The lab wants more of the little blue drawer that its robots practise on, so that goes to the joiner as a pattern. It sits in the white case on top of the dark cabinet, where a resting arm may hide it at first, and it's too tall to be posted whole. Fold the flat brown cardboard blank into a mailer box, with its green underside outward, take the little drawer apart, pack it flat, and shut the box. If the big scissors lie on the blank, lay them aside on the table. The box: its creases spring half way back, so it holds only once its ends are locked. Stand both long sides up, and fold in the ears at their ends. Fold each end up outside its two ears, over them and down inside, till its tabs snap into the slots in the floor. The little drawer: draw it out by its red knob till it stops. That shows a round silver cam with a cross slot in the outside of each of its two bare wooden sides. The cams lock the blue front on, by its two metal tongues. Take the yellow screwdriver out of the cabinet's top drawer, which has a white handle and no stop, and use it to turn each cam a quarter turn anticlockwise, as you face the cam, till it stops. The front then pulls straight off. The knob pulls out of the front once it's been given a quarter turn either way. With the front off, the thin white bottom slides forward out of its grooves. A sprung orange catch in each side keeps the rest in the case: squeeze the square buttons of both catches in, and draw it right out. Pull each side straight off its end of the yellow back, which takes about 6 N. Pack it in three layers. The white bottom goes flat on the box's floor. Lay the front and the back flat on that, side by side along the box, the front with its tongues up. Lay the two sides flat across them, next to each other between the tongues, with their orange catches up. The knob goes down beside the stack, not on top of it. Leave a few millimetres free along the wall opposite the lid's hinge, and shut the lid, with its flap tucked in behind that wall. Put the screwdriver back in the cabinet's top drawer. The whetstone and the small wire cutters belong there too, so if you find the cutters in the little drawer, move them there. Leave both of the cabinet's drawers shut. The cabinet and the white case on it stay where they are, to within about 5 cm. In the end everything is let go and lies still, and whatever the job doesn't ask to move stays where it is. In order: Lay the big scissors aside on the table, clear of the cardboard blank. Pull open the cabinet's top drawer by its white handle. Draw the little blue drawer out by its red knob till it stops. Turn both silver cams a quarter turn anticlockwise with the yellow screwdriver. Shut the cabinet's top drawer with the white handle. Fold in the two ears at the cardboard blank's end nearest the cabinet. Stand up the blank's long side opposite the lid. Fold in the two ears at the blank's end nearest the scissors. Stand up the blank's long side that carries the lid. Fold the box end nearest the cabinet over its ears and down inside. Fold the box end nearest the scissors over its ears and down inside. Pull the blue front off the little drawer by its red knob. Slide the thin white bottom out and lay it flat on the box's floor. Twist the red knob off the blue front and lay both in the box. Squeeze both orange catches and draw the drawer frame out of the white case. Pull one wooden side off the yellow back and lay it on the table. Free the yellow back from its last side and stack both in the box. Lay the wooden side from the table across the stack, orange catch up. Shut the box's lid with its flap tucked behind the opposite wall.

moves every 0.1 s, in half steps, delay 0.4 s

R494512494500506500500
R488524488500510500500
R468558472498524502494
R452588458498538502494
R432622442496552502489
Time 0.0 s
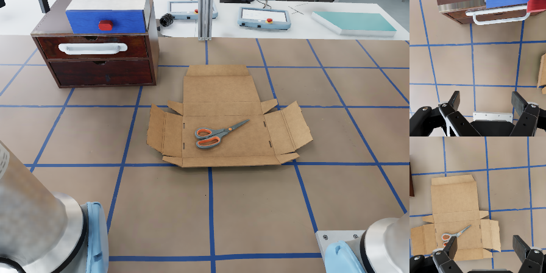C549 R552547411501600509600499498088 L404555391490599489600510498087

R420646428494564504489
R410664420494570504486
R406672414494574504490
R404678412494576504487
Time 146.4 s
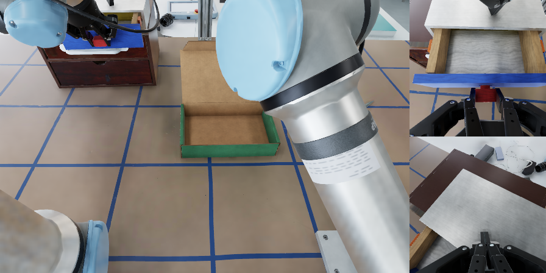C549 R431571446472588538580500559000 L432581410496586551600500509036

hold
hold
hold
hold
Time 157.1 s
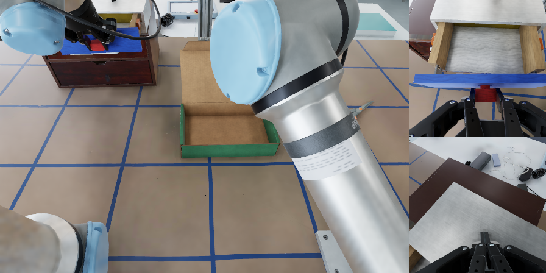C549 R431571454470586541581500559000 L432581404494585552599501511036

L496502496500518500490
L494502496500522500490
L494502496500524500490
L494502494500524500490
L496502490500518500490
L498502488500512498490
L500500486500508498490
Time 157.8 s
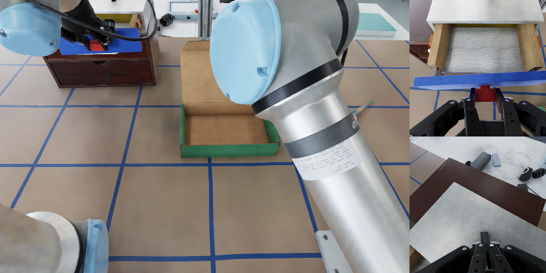C549 R431571454470586541581500559000 L432581404496585552600501506036

L502500484
L502500488
L502500492
L502500496
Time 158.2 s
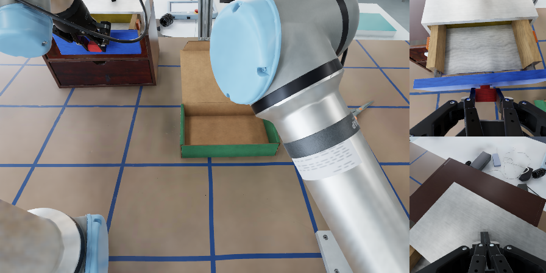C549 R431571454470586541581500559000 L431581403501585552600501497036

hold
hold
hold
L502500494
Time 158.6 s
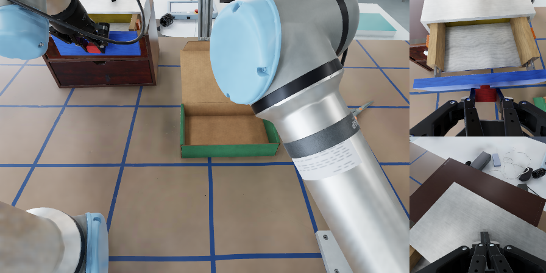C549 R431571454470586541581500559000 L431581401502585552600501496036

L502500490
L500500484
L500500478
L500500472
L502500468
L500500474
L500500482
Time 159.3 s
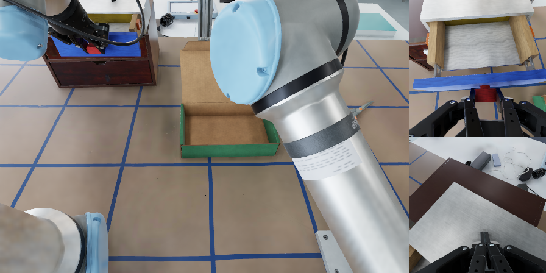C549 R431571454470586541581500559000 L431581400502585552600500495036

L500500490
L500500496
hold
hold
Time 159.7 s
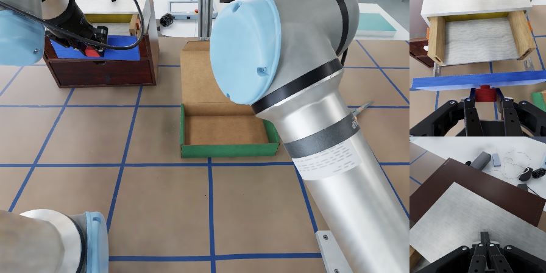C549 R431571454470586541581500559000 L431581397502585552600500495036

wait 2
R500500500 L500494486
R500498500 L500486472
L498464464
R500494500 L492444462
R504478498 L480400478498504500490
R506462496 L468360496498506500490
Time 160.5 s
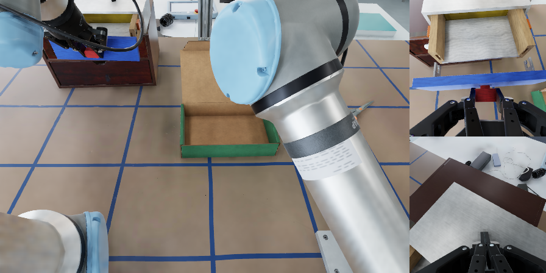C549 R431571454470586541581500559000 L431581396502585552600500495036

R522452486506498500500 L458324512498510500490
R538444478510496496500 L452302520498510500490
R572448460520494490500 L448288524498512500490
R598456446526490486500 L446282526498512500490
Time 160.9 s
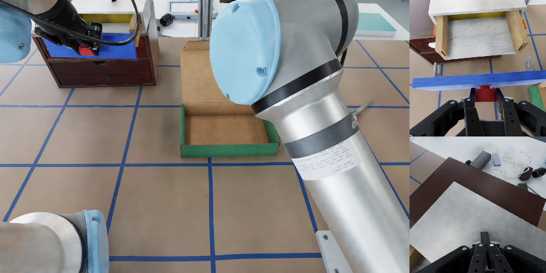C549 R431571454470586541581500559000 L430575391502586551600501495036

R622464434532488480500 L446286526498512500490
R636470426536488478500 L448292526498512500490
R644474422538486476500 L456328520500510498490
R646478420538486476500 L466362516500508498490
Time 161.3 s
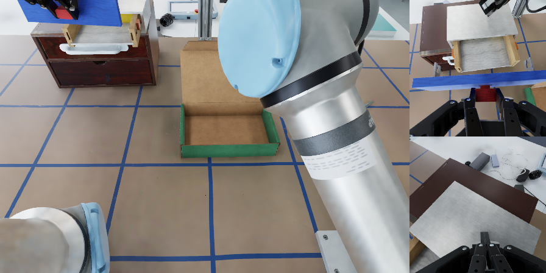C549 R435566451472586543580496560000 L425552393504586550600500491036

R632484414540484474500 L478408510
R618492410540484472500 L486444508
R588506398548476464514 L492470504
R562518388556468456507 L496484504
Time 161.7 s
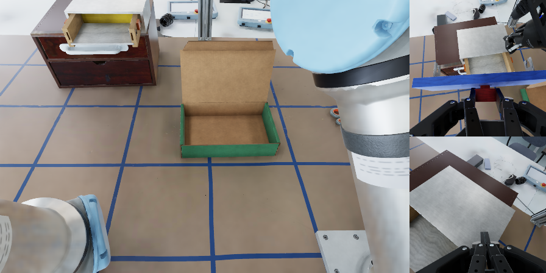C549 R450564443477582553575481563000 L418528396507587549599500486036

R536530374564462448514 L498492502
R518538366570456442514 L500496502
R506544358572454438514
R500548354574454438509
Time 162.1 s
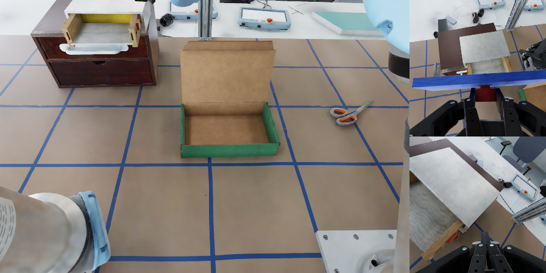C549 R465564433482574564567461563000 L416520397508587549599500485036

R494548354574454436517
R490554356574454436513
R474548378566460444513
R462544400560466454510
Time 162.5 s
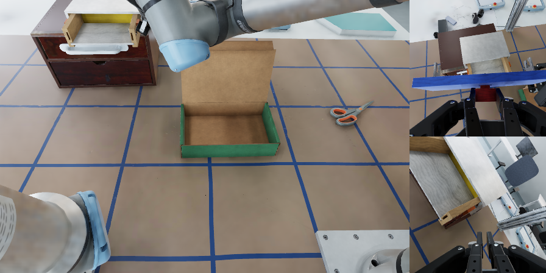C549 R467569417485558580543431558012 L416519397508587549599500484036

R420540440554478468506
R380538474548488482500
R346534504546494492500
R324532524544498498500
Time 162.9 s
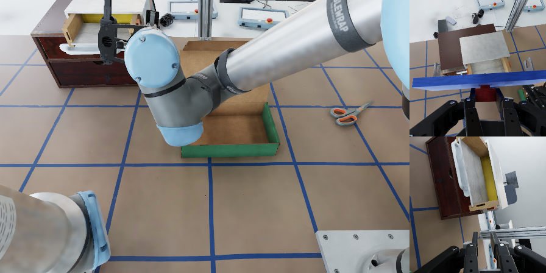C549 R465576401480537591511409539025 L416519398508587549599500484036

R342526540538500502500
R366520552534500502500
R406512556528500502500
R438506560522500502500
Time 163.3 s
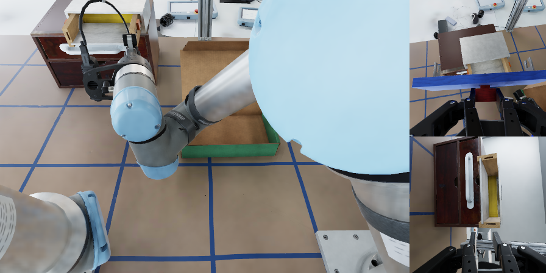C549 R453581397477519595499402520030 L416519398508587549599500484036

R464500546516500502500
R480498532510500502500
R490496518506500502500
R496494510
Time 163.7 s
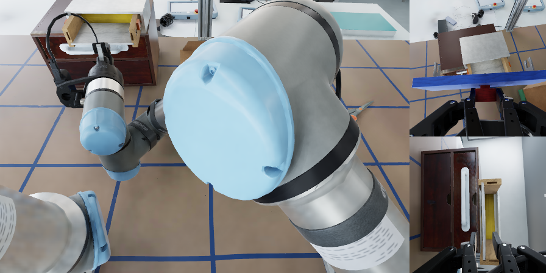C549 R436584403476506597499400505030 L416519398508587549599500484036

R498494504
R500494502
R500494500
R500496500
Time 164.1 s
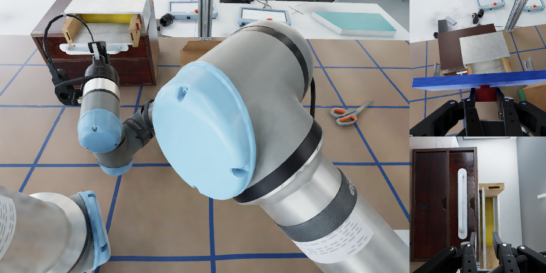C549 R433585407476501597499400501030 L416519398508587549599500484036

hold
hold
hold
hold
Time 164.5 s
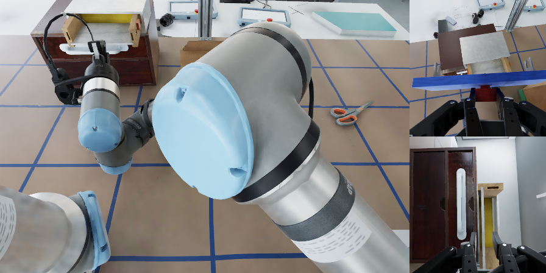C549 R432584408476500597500400500030 L416519398508587549599500484036

R496500518500500500495
R494500536500500500495
R490500556500500500490
R486502570500500500490
R486502566500500500493
R488502558500500500495
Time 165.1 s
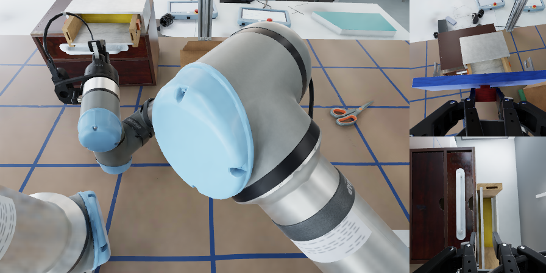C549 R432584408476500597500400500030 L416519397508587549599500484036

R492504540
R494504526
R496504514498500500480
R498502508498500500480
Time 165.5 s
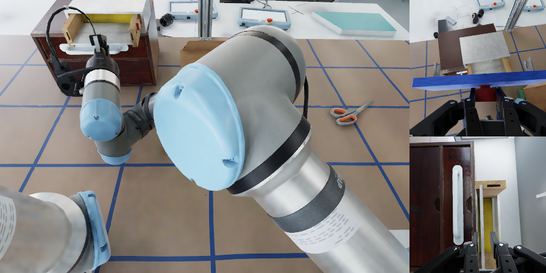C549 R431584415476500597500400500021 L416519397508587549599500484036

R498502504498500500480
hold
R500500500500500500488
R500500500500500500494
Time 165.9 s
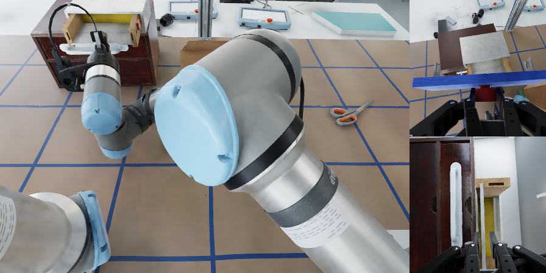C549 R430584419476499597500400499020 L416519397508587549599500484036

R500500500500500500494
R500500500500500500494
hold
hold
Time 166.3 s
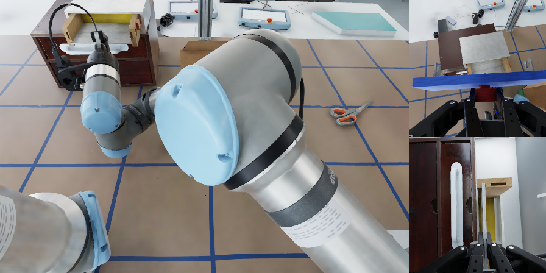C549 R430584419476500597500400500006 L416519397508587549599500484036

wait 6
R500498496
R500496494
R500496490
R502496486
R502494478
R502494474
R502494470
R502496470
R502496476
R500496484
R500496490
